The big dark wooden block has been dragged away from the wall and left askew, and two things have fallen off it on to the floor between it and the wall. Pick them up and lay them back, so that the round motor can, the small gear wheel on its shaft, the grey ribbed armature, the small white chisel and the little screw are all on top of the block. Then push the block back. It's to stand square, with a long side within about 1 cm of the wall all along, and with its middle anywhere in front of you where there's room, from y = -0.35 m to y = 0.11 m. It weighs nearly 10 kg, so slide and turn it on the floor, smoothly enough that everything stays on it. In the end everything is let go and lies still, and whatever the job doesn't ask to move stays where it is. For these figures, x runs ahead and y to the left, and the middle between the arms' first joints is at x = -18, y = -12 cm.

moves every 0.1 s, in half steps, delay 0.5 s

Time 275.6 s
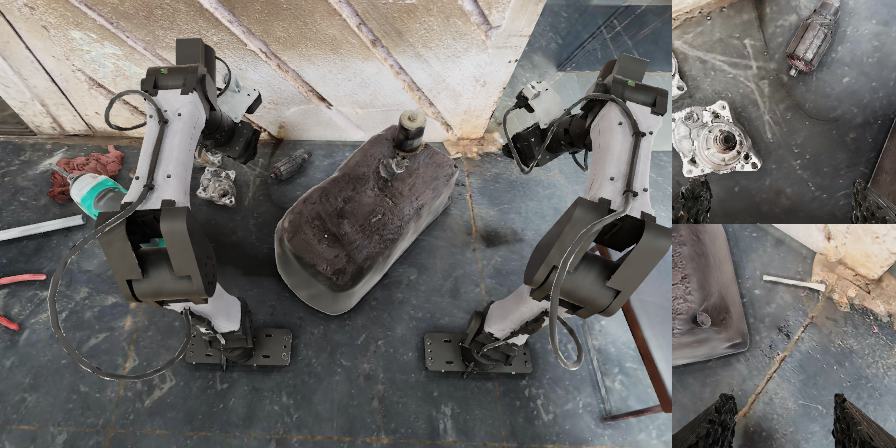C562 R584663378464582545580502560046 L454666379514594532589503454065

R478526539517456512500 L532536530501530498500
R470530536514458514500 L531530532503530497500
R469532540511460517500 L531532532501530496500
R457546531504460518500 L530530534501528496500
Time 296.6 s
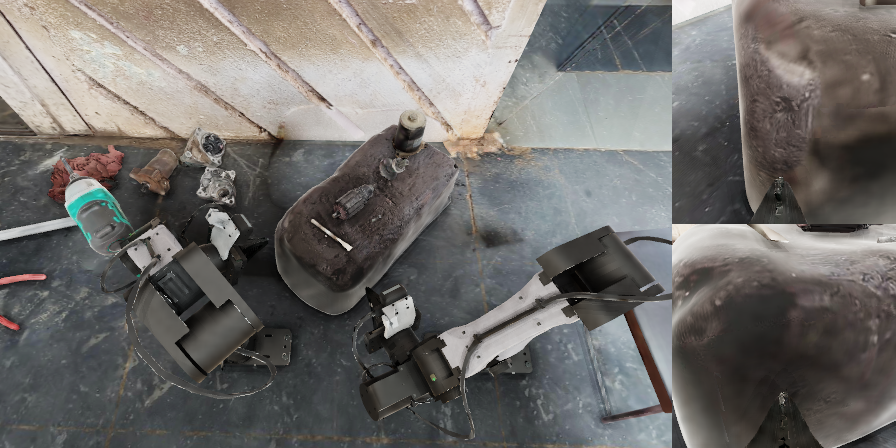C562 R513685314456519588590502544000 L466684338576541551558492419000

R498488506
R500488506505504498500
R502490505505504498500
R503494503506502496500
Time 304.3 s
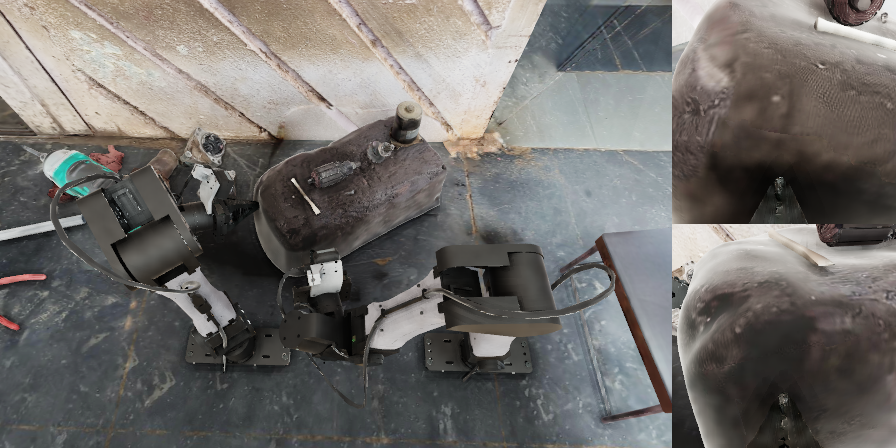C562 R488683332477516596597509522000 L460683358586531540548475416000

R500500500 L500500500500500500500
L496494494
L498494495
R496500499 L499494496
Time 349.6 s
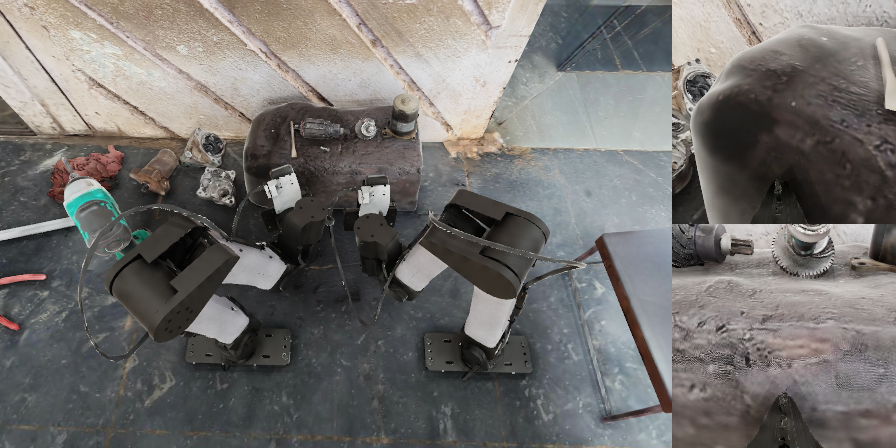C562 R514683372492512599600501508000 L468681372465519592593496536000

R494510511 L488512517497502497500
R492514506496500499500 L485516514494502498500
R490516503 L482520508494500500500
R489518500494498498500 L481524506490500503500
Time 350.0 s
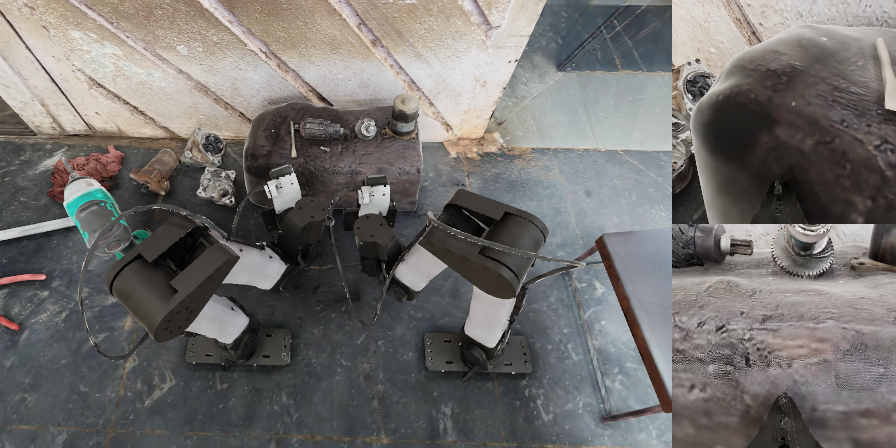C562 R514683372492511599600501508000 L468681372465519592593496536000

R489520500494498498500 L478528503490500505500
R488522498495496496500 L477532498487498506500
R488520498494496498500 L477532498487498506500
R490518499494496498500 L479530499488498504500
R492516499 L479530499488498504500
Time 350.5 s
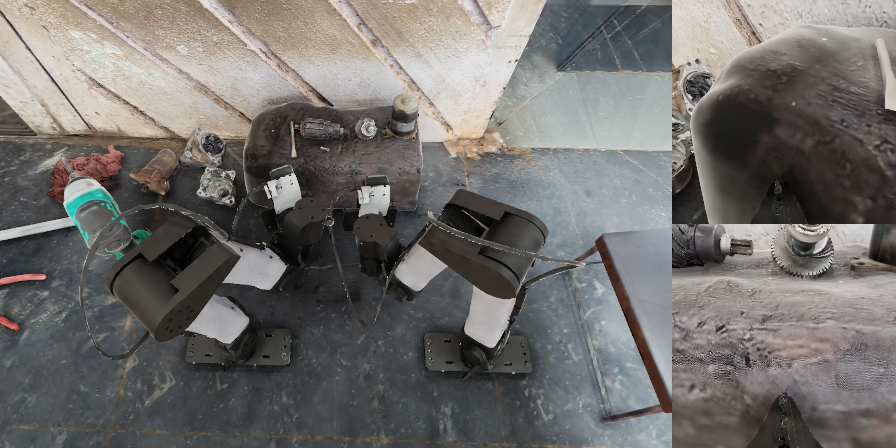C562 R514683372492512599600501507000 L468681372466519592593496536000

R494516500 L479530499488498504500
R494514500 L479530499488498504500
R494514500 L479530499488498504500
R494514500 L479530499488498504500
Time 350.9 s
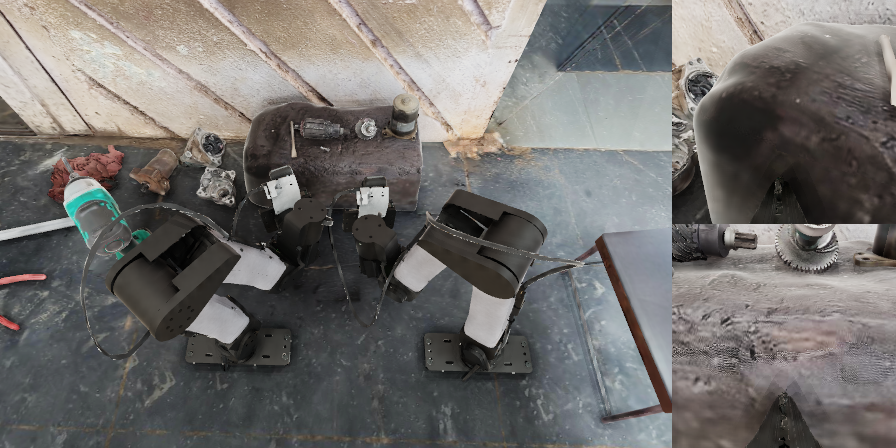C562 R513684372492512599600501508000 L468681371465519592593497536000

R494510500 L479530499488498504500
R495508502 L479530499488498504500
R497500503 L479530499488498504500
L479530499488498504500
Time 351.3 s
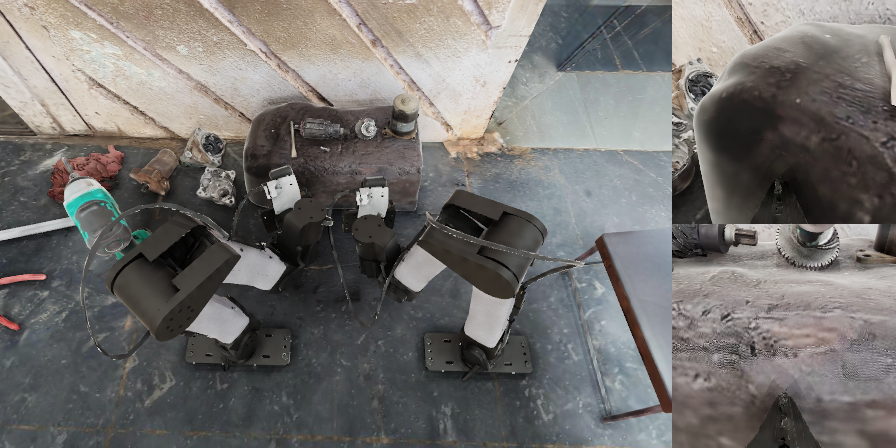C562 R513684372492513599600501508000 L468681371465519592593497536000

L479530499488498504500
L479530499488498504500
L479530499488498504500
R502496488500498500500 L495512485492502506500
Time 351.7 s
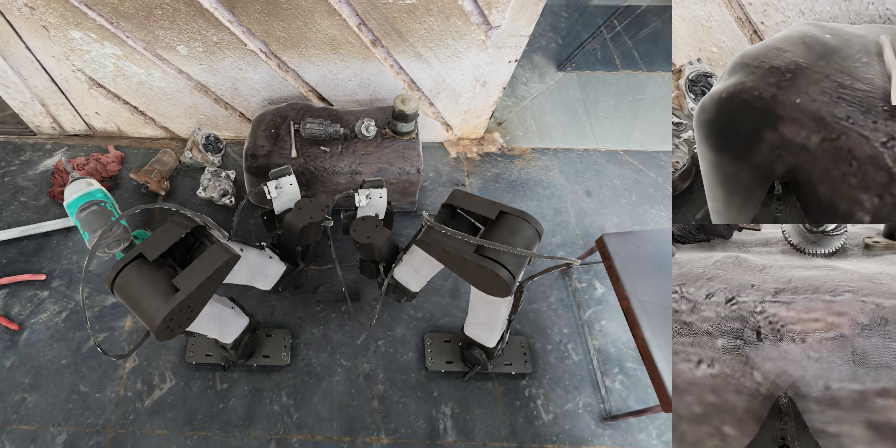C562 R513686372491515598600500509000 L468681371465519592593497536000

R503492474500496500500 L508494473495504507500
R503474474501492503500 L528476474494514506500
R509454476501490503500 L543458479497520503500
R514432490502490505500 L550434497496524501500
R514426497502488505500 L560414511494530498500
R518444496499488497500 L547410517492530499500
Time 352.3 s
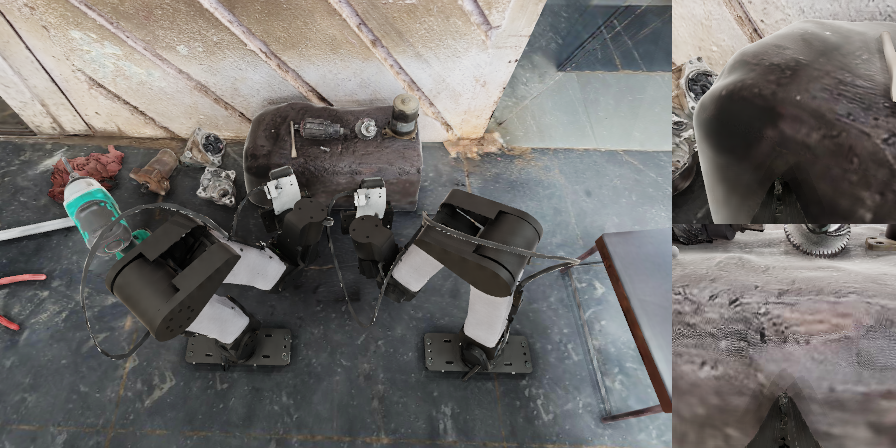C562 R512686371490515598600500510000 L468682371465520592593499536000

R520460497496488494500 L533418514490528503500
R518468496494488492500 L517436511487524508500
R517472493495488490516 L499440510487518508500
R518472492497488490516 L483434511489512507500
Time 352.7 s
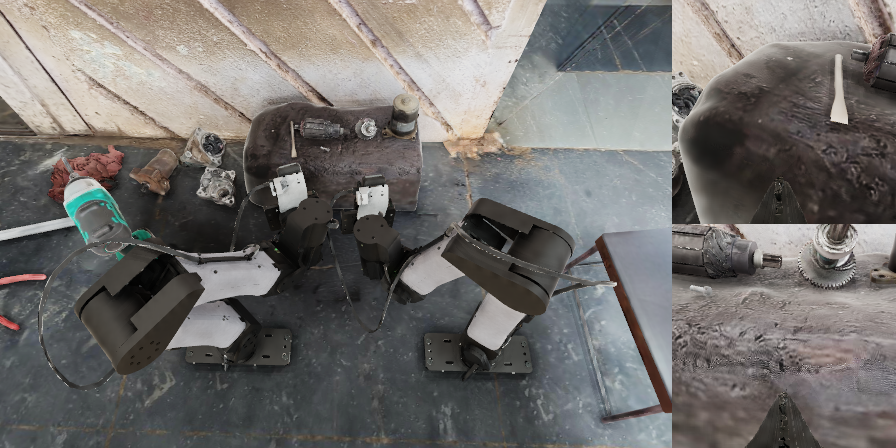C562 R511676369483512598599506516000 L475670370475518595597496526000

R518470492497490490512 L476430508492510506500
R520472490497490490516 L468430506492508506516
R521474488497490490516 L461432501491508507516
R522474487497488490509 L456434497491506507512
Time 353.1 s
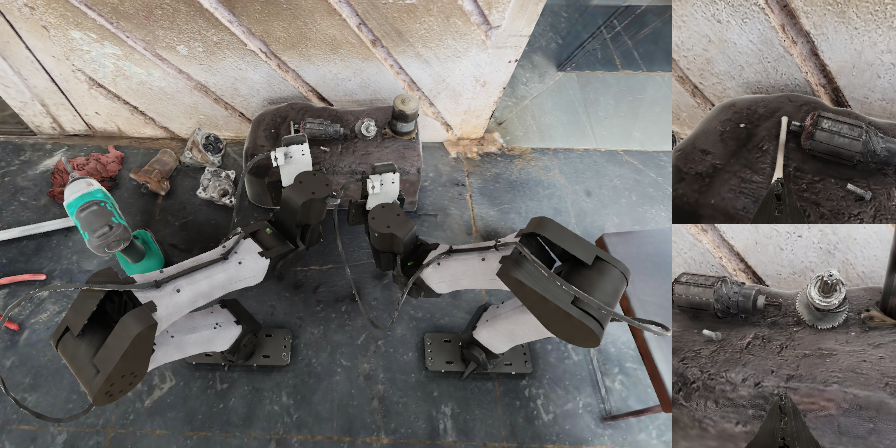C562 R513670369479513597598507520002 L479657373485519597599495516000

R522478485497488490516 L450438491489504507516
R523482483495488490516 L447440487489504507516
R522488480495488490509 L443444486489502507509
R523496478493488489517 L442448479489500507516
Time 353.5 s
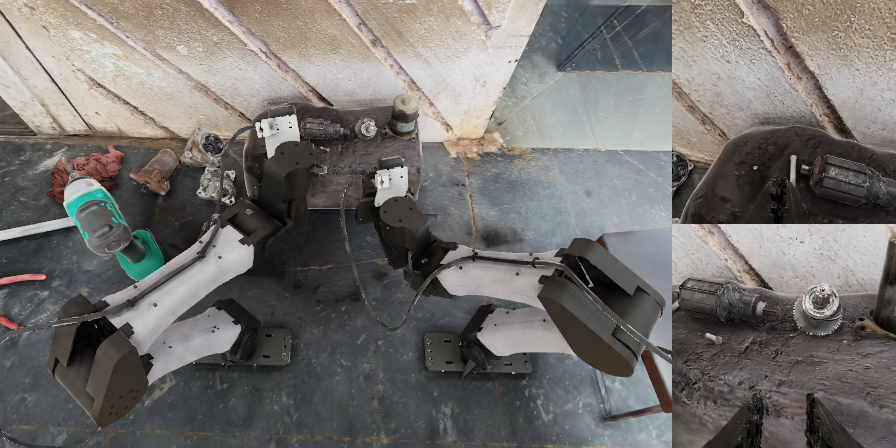C562 R516666367474516595597506525031 L474643375485521597599497516015

R523500476493488489516 L441452475487500506516
R524504475491490488509 L438452471487500506509
R525510473491490488516 L434456466485498505516
R525516473490490488516 L436462460483496505516
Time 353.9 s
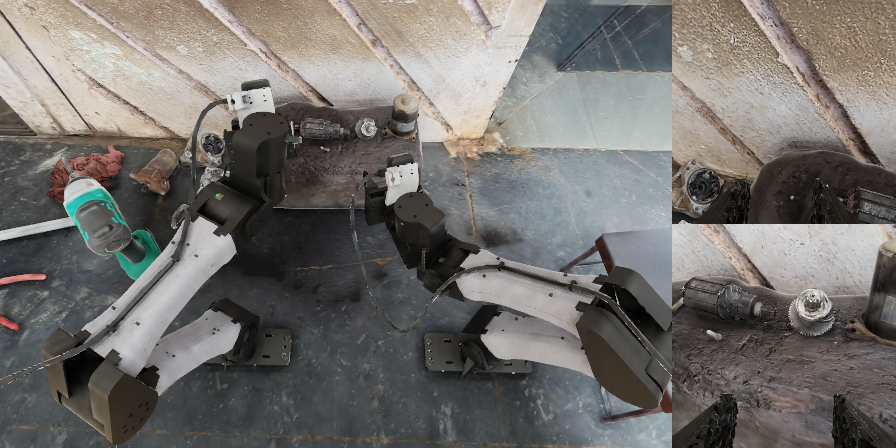C562 R519663365470519594596505529046 L465633376481523596598500519031

R525520473490490488509 L439466457482496504509
R523524472490490488517 L439474451480494501516
R520526473491490488516 L438480448478494501516
R521526476491490488509 L440490449475494499509
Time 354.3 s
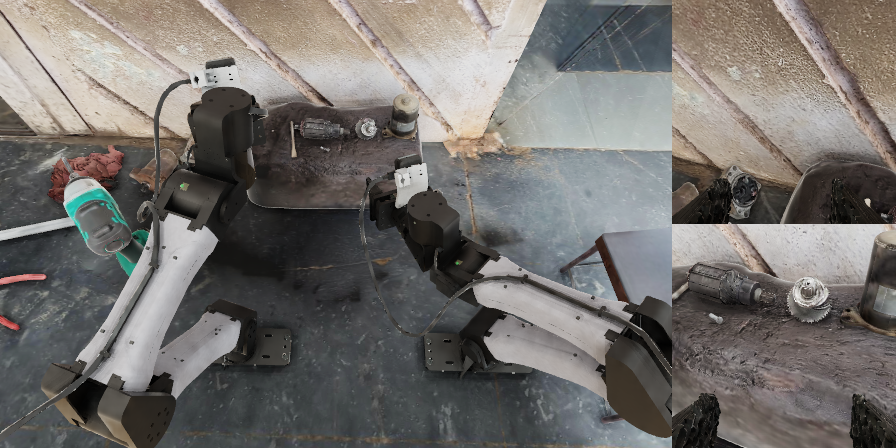C562 R522663362467524591594504533066 L453624374475527593597504525050

R519528477491492488500 L440500447471492498516
R519530477493492489500 L444504444470492496516
R516528480494494492500 L454514450469494493509
R514522486496496492500 L456524444466492488500
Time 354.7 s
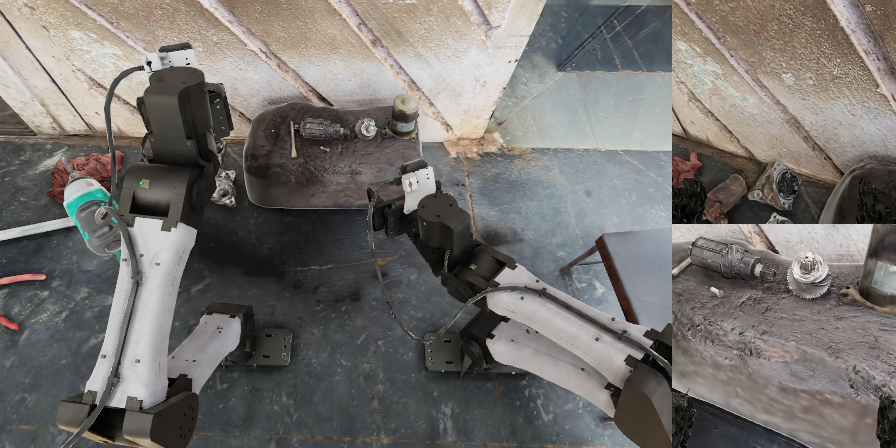C562 R525665358464531588593503537089 L440616368466532589594508533073

R512518491498498493500 L458528440466490483500
R509512493500498494500 L471526449474494484500
R508508496 L476532449473494480500
R508504496 L474538448471492475500
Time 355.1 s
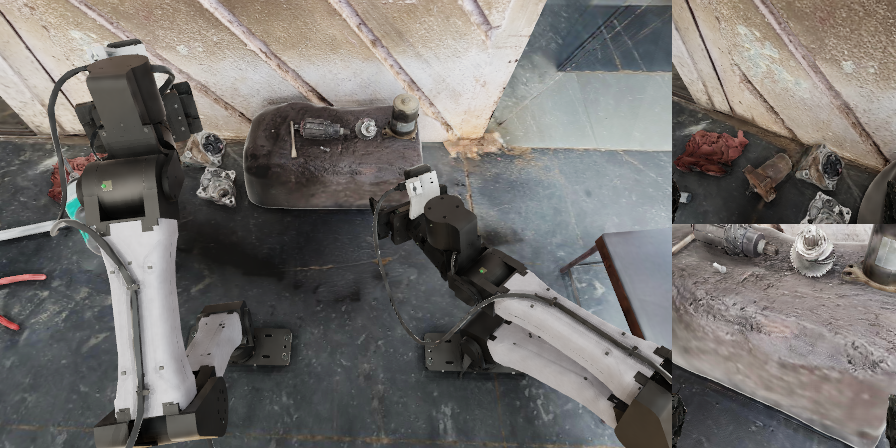C562 R526668356462536585592503540093 L427612359456541580590513543093

R507502498 L483526458480496480500
R507504498 L486532457481494476500
R507504498 L489540454479494471500
L490530462485494476500
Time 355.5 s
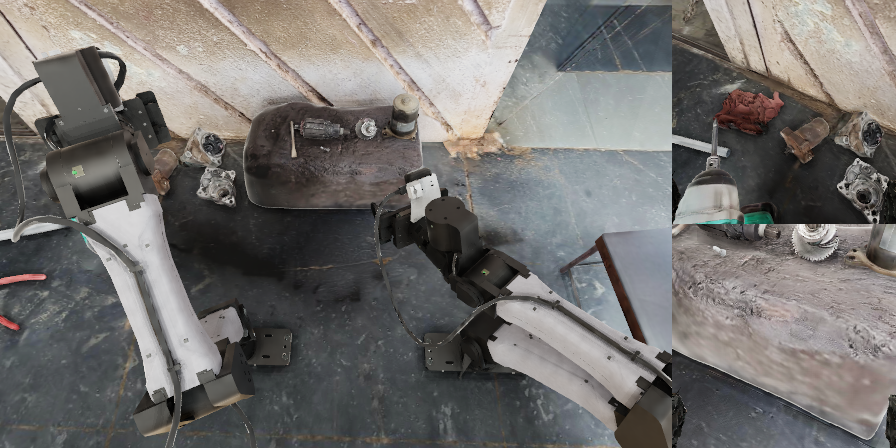C562 R527670354462539584591502541093 L416616351451557566585515550093

L495532466486496474500
L502536471488498474500
L499530468490496475500
L501528475492496476500
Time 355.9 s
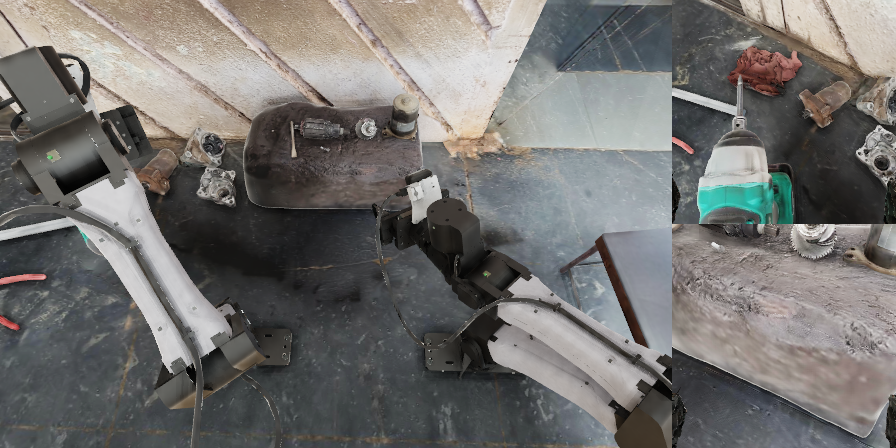C562 R528670354462539584591501541093 L410620344451568555582514555093

L506524479494498476500
L508520484497498480500
L509516486498500482500
L512510490499500485500
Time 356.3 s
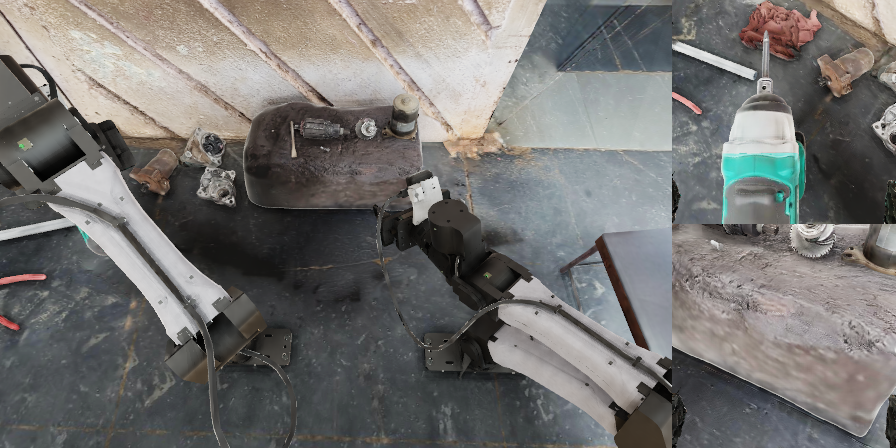C562 R528670354462538584591500542093 L405626338456579543579510561093

L512510491501500485500
L512510491501500485500
L510512489501500485500
L510512491501500485500
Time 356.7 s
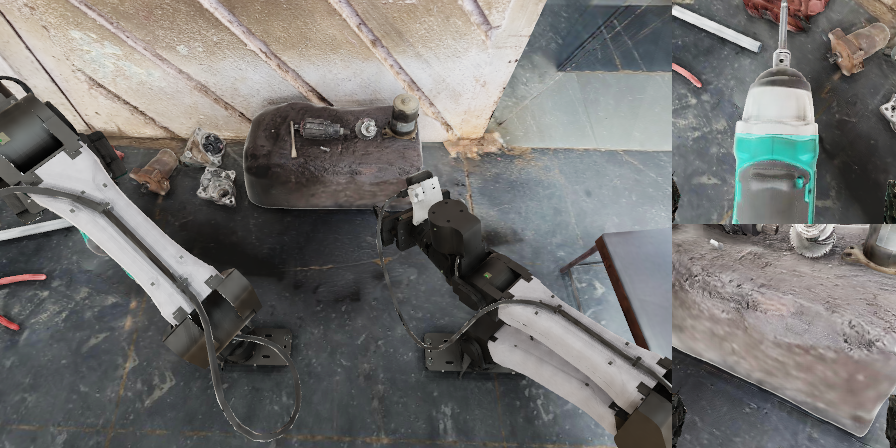C562 R528670354462539584591500541093 L403629335461584538577507563093

L512508496502500488500
L515504501503502491500
L516500502503502492500
L515500501505502493500
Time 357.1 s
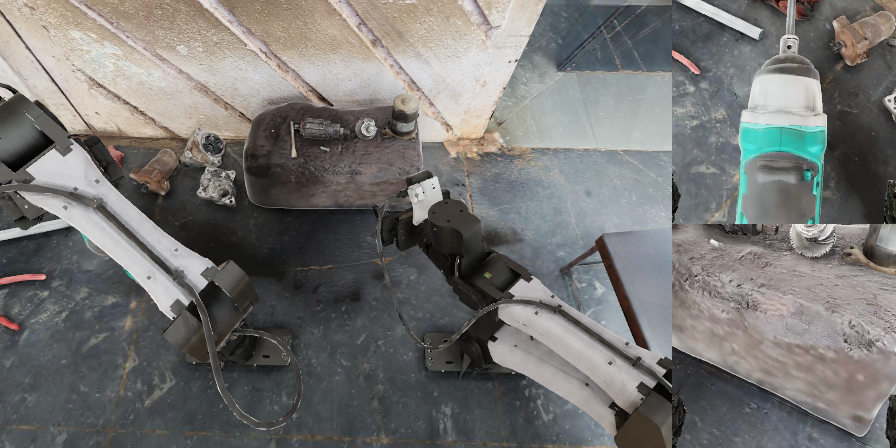C562 R528670354462539584591500541093 L402630333464586536576505565093

L515500501505502493500
L514500503505502493500
L512500502504502495500
L508498501
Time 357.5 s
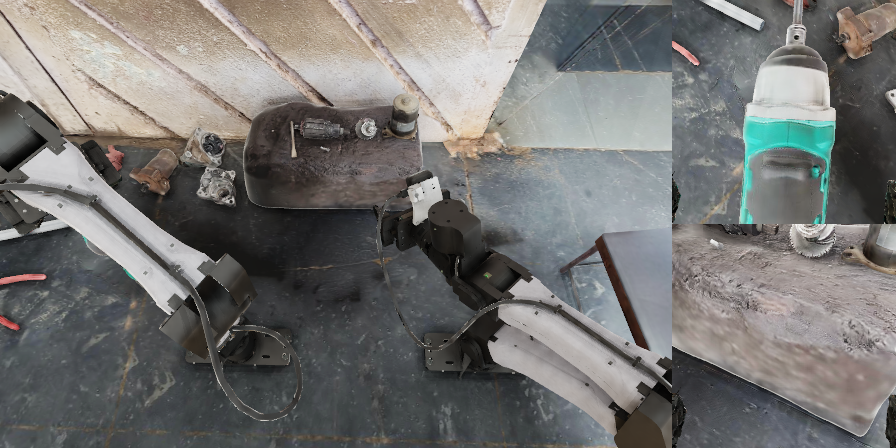C562 R528670354462539584591500541093 L402632332465587534576504565093

L504498499
L503498499
hold
hold
hold
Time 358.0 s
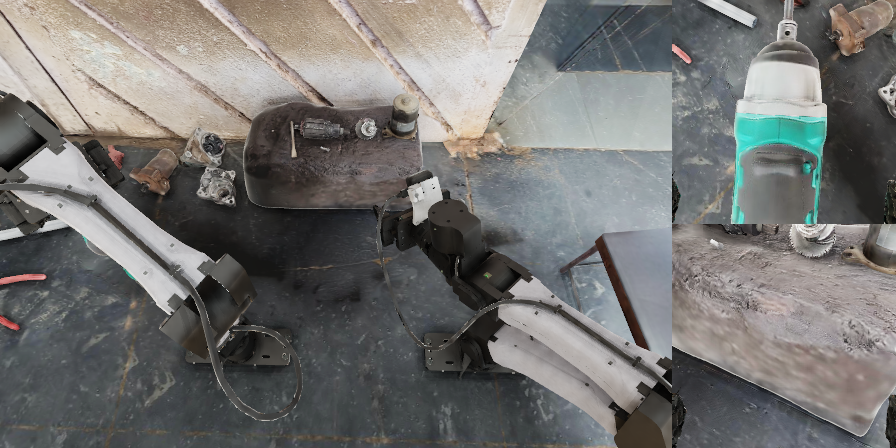C562 R528670354462539584591500541093 L403632332468588536576502564093

hold
hold
L497522501493502495500
L495548502485502488500
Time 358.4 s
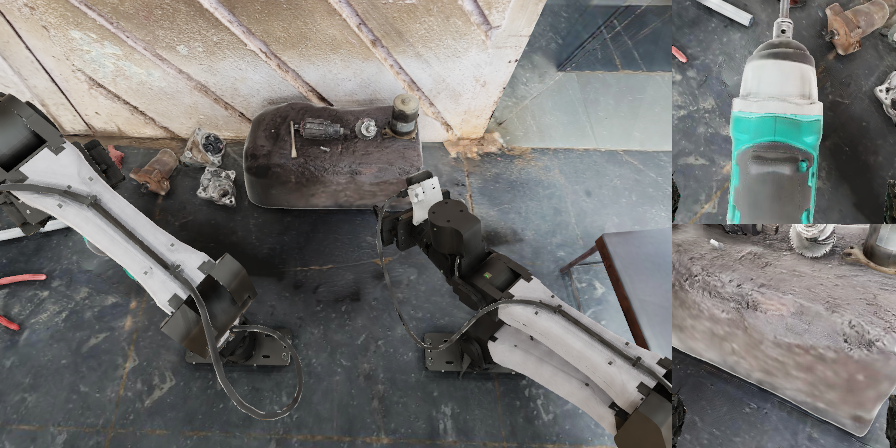C562 R528670354462538584591500541093 L404632333469588536577500564093

L490570505479504482500
L487588508474506478500
L485584507473504482500
L485574505477504487500
L487560506481504493500
L485556507483502494500
L484556509485502495500
L484558509483502494500
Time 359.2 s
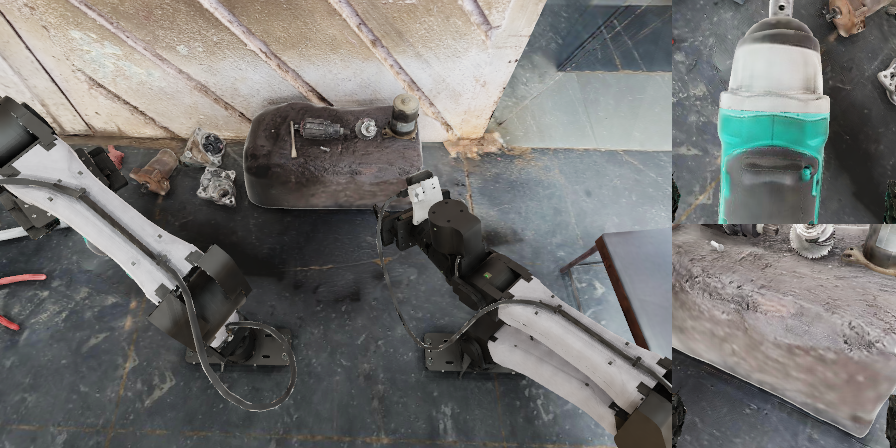C562 R528670354462538584591500541093 L403639333477592531577498564093

L485546507486502497494
L487532506490502499494
L488524504491500501500
L490522505491500501500
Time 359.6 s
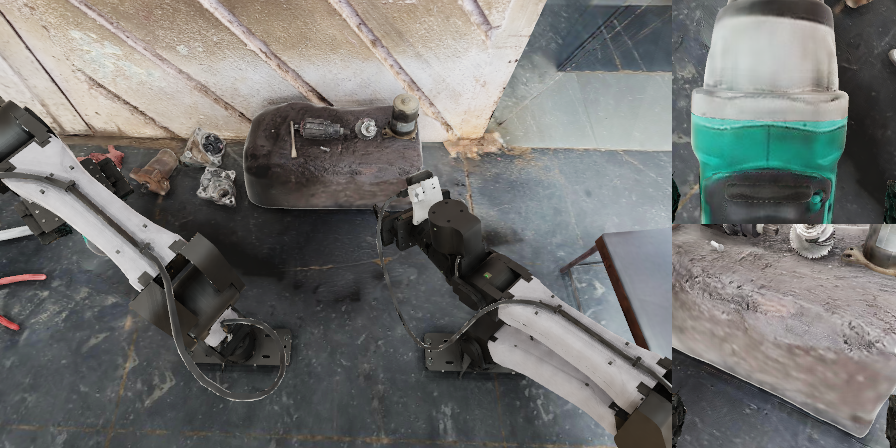C562 R528670354462538584591500541093 L403647333483595525577498563093

L490522503491500501500
L492522504492502499500
L493518502494500500460
L493512502496500501460
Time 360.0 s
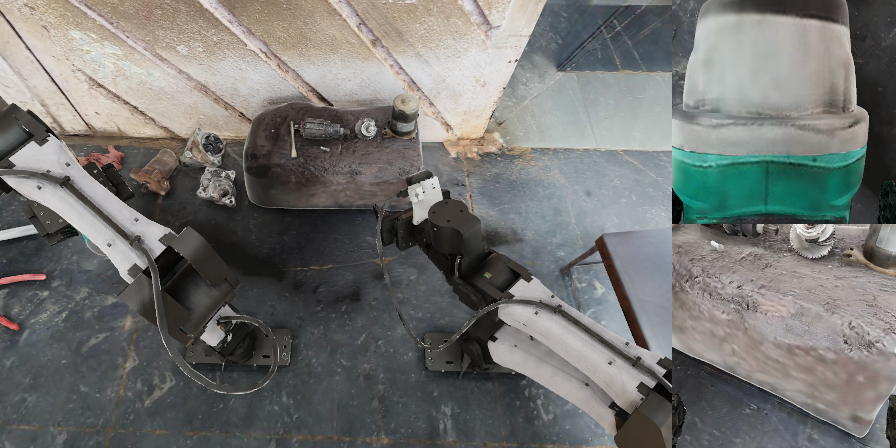C562 R528670354462538584591500541093 L402650334485596522578498563088

L497504501497500501460
L501504503501500498460
L501504503501500498460
L501504503501500498460
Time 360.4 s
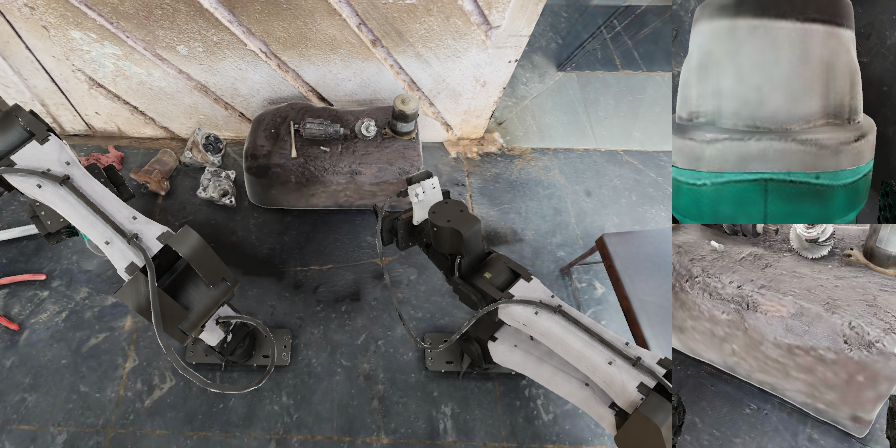C562 R528670354462538584591500541093 L402652334485597520578499562079

L495492509505500504490
L489480513509500510490
L485464518514502514490
L481450523519502519490
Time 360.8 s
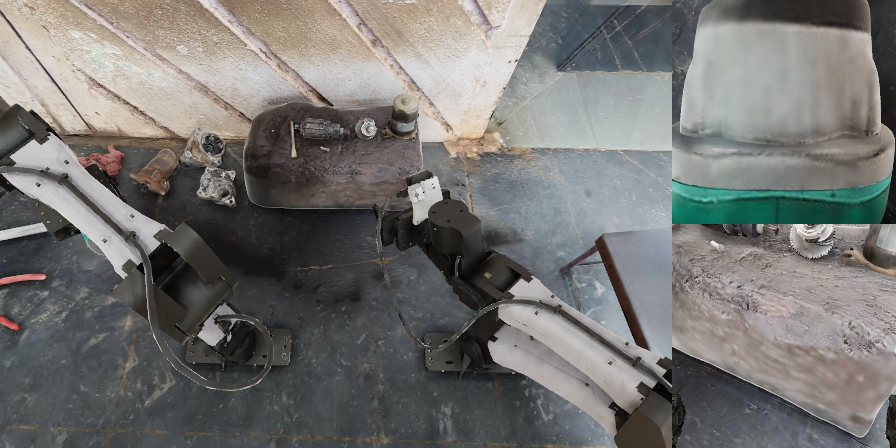C562 R528670354462538584591500541093 L401653334484597518578501562061

L476436525522502523490
L473424528526502528490
L471416532527500531490
L470408536531500532490
L475408540531494532490
L478408543533488531490
L484408545533480531490
L485408548537472528490
L487410548539468529490
L486410546539464527490
L484410543539464527490
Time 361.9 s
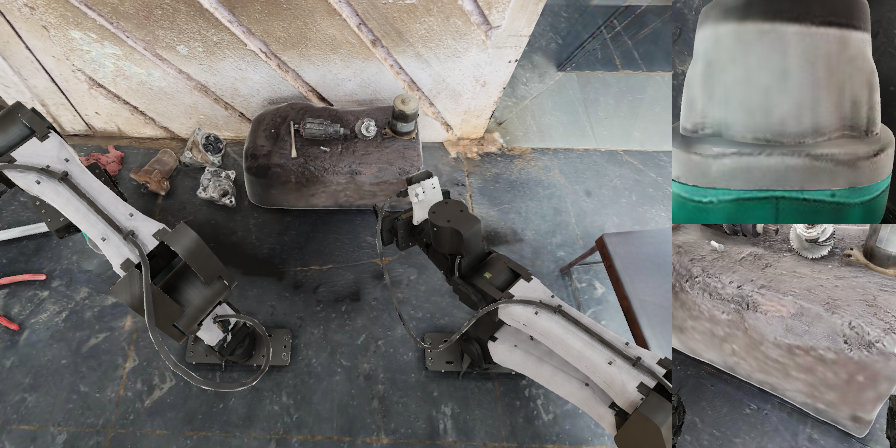C562 R528670354462538584591500541093 L402652335484597517578502563061

L481410540539464527490
L477410534539472529490
L474410531536476530490
L470412530536484530490
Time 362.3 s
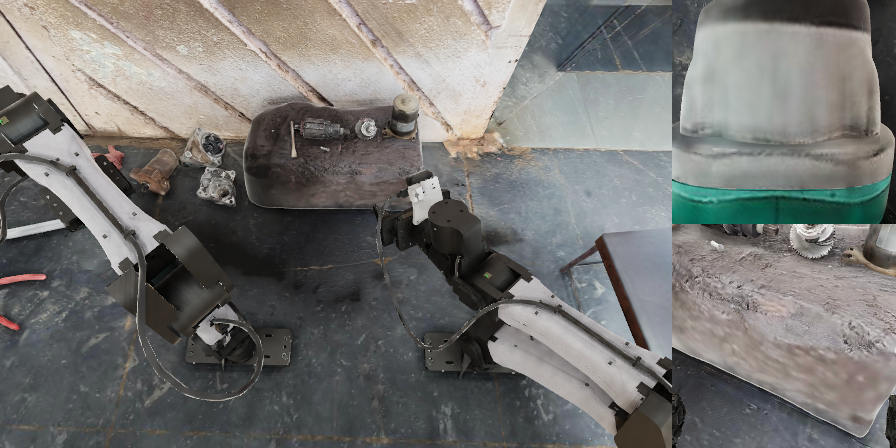C562 R528670354462538584591500541093 L404652338481597514570503571061

L468414529535488532490
L470426525532492529490
L470436523528494527490
L474448518524496523490
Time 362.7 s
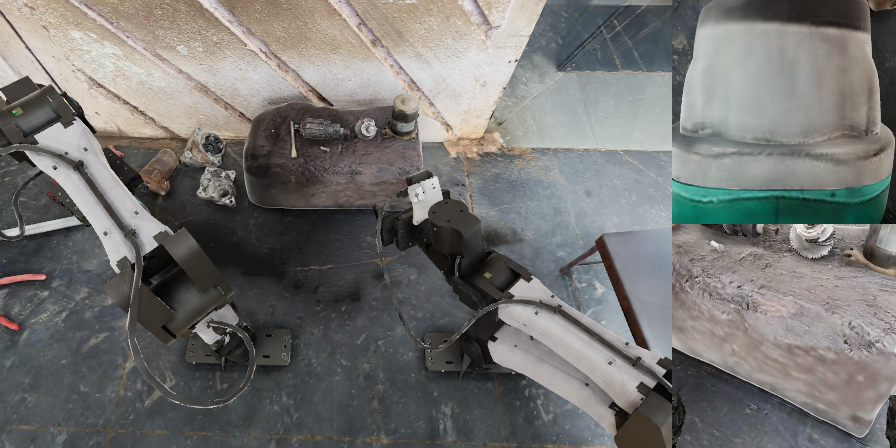C562 R528670354462538584591500541093 L406652339481597513560501580061

L478460515520496520490
L479468512517496517490
L482476508514496514490
L482478508514496514490
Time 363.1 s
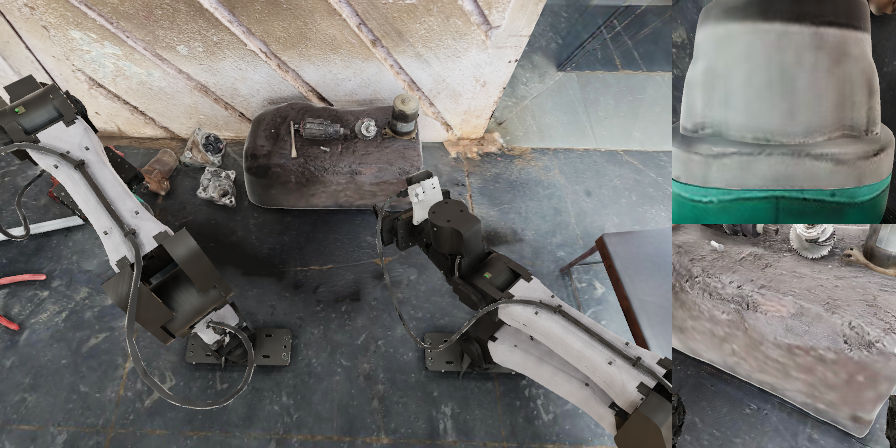C562 R528670354462538584591500541093 L406652340481597513558501581061

L483482505511496510490
L486488503508496507490
L487492502506496506490
L490496499505498504490
L492502497502498501490
L492502497
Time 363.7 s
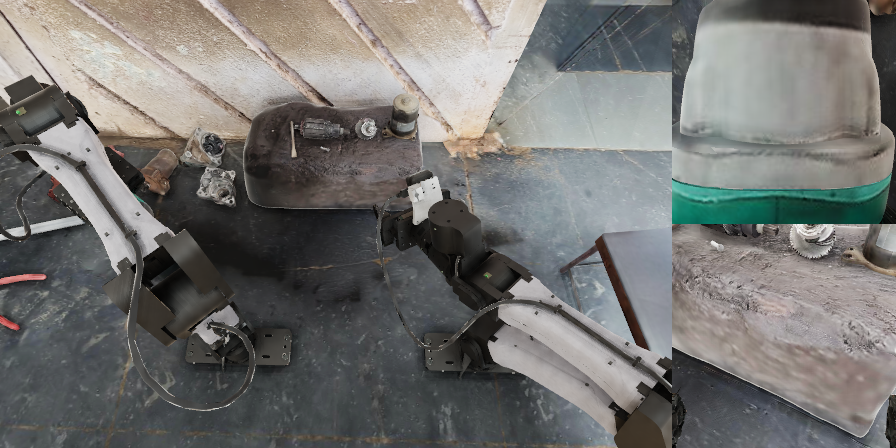C562 R528670354462538584591500541093 L407653339480597513558501581061

L493502495
L493504495
L493504495
L493504495
L493504495
L493504495
L493504495
L493504495
L493504495
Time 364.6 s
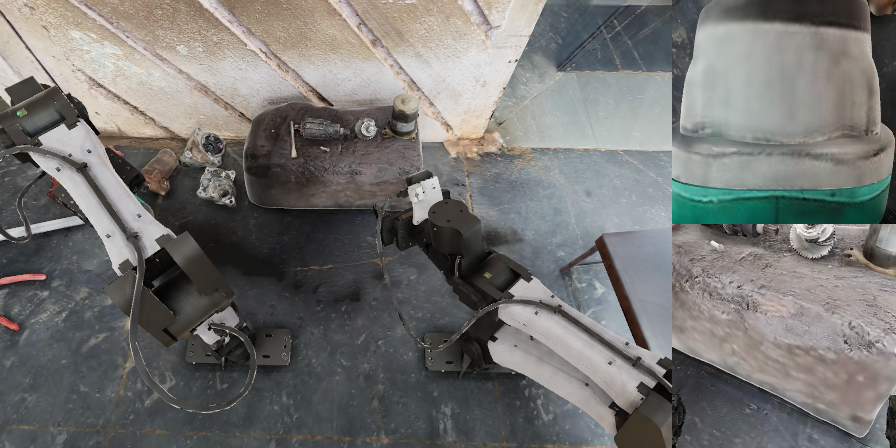C562 R528670354462538584591500541093 L407653339480597513558501582061

L492504497
L492504497
L492504497
L492504497
L492504497
L492504497
L497502497500500500533
L501500498499500502533
L501498498497500501529
L501492496
L500460494506498508500
L503428492513498517500
L506396489520500526500
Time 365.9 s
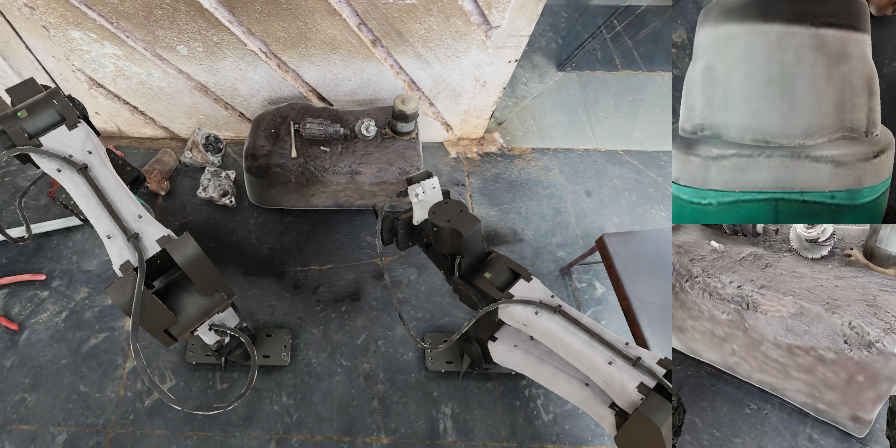C562 R528670354462538584591500541094 L407653339480597513558501582079

L514376484525502532500
L524378475526502535500
L528388470524504534500
L523408470521504531500
L518420473518502528500
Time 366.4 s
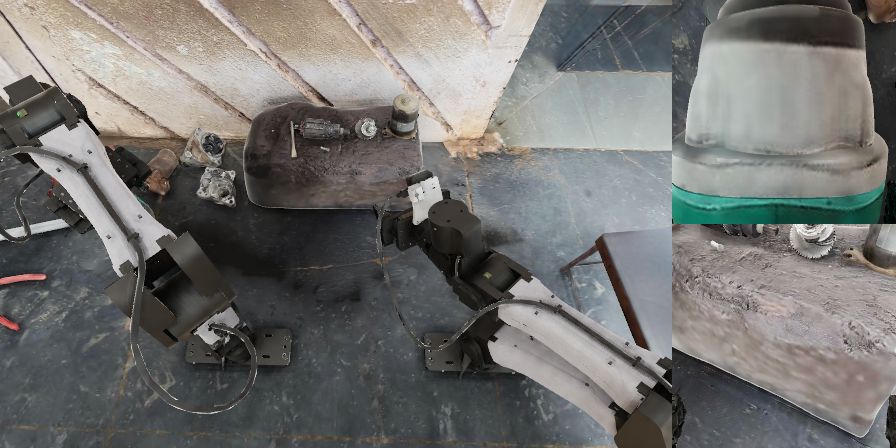C562 R528670354462538584591500541094 L406650340477596516558501581093

L513442477512502519500
L508458484508500513500
L505468487505500510500
L505470487506500508500
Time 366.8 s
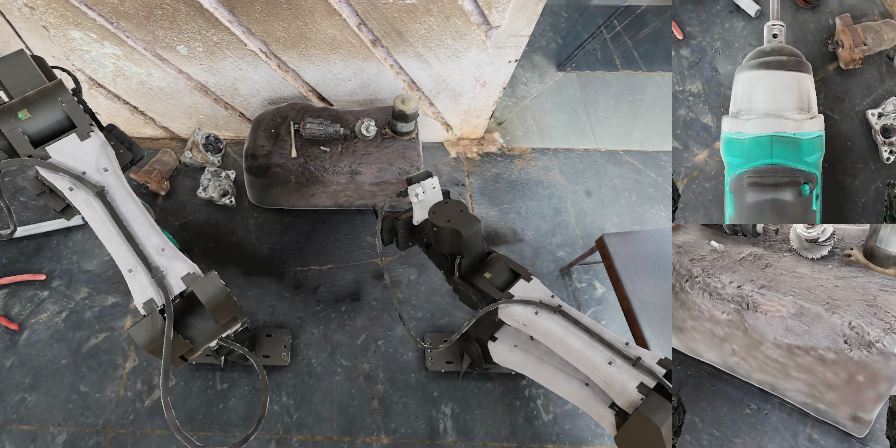C562 R528670354462538584591500541094 L408633340461586531561499579093

L504472489506500508500
L504472489506500508500
L504474489504500506500
L506482489
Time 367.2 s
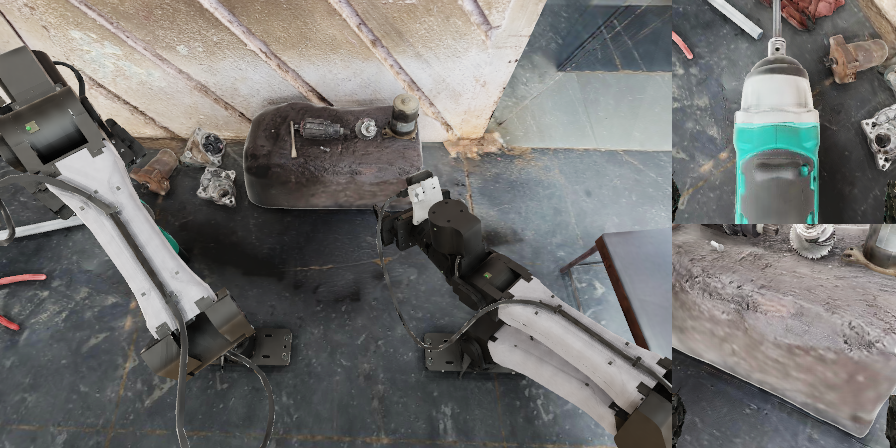C562 R528670354462538584591500541094 L409630338457583534561500579093

L505494491
L502504494
L501508496
L500506500
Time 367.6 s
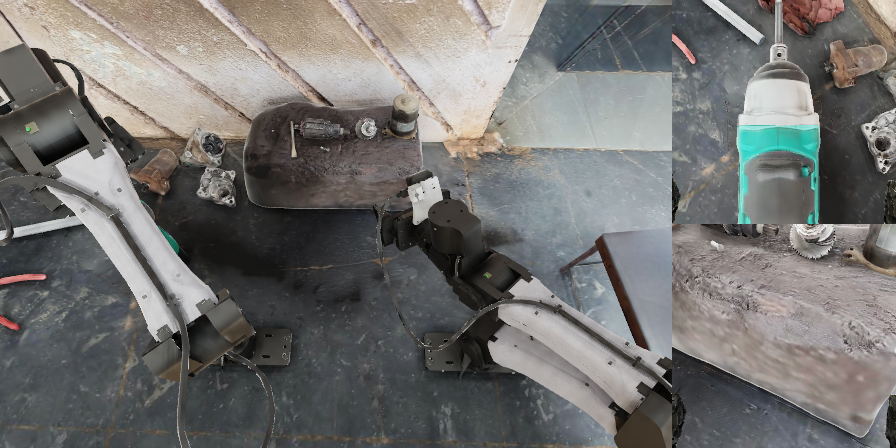C562 R528670354462538584591500541094 L409627338455582535561500579093

L500506500
L499504502
L497504501
L499504502
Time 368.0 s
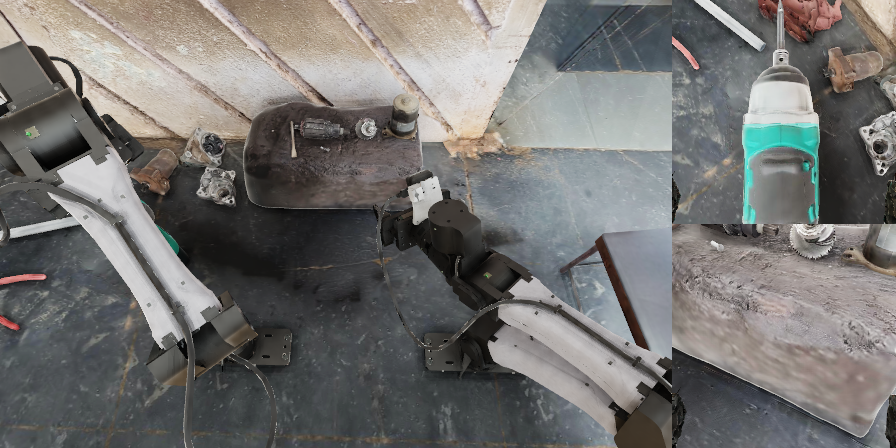C562 R528670354462538584591500541094 L410625337453581536561500579093

L499504502
L499504502
L499504502
L499504502
L499504502
hold
hold
L499504502
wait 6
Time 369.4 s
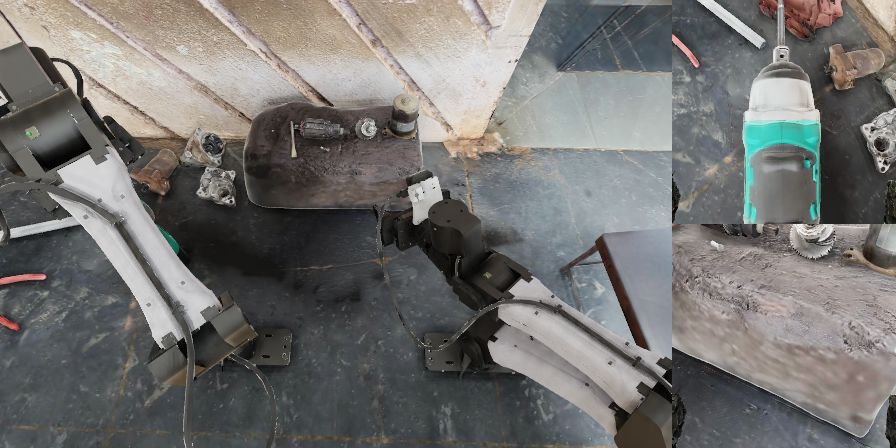C562 R528670354462538584591500541094 L410626337454581536562500579093

hold
hold
hold
hold
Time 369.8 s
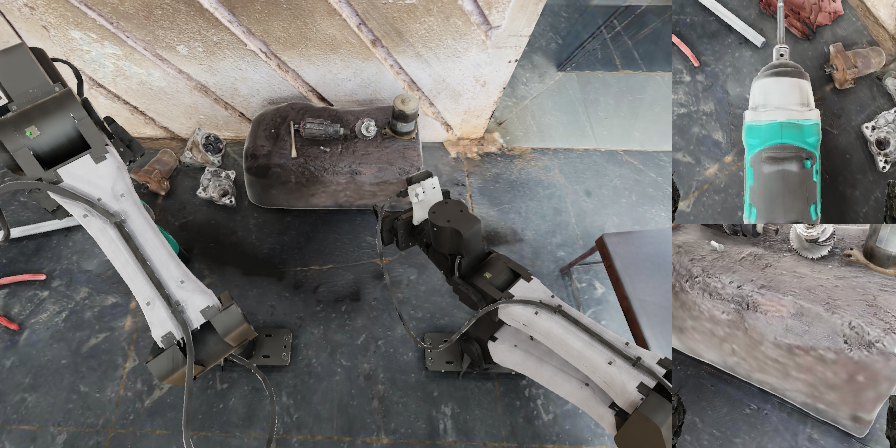C562 R528670354462538584591500541094 L410626337454581536562500579093

done
